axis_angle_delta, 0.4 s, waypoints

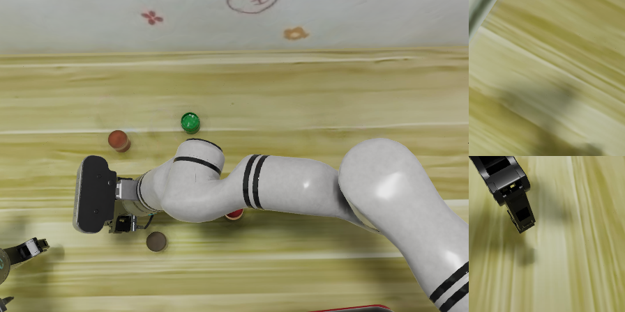R 284 225 44, 5 50 -86, 99 -11 0, 46. L 217 357 88, 14 6 -99, 41 -91 0, 46. Camera 157 32 863, 23 -3 -97, -11 -99 0

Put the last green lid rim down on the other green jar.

right position: 0.2 0.0 2.6; rotation: -0.31 -0.95 0.08 0.4; gripper: 4.6
left position: 0.0 0.0 0.0; gripper: 4.6
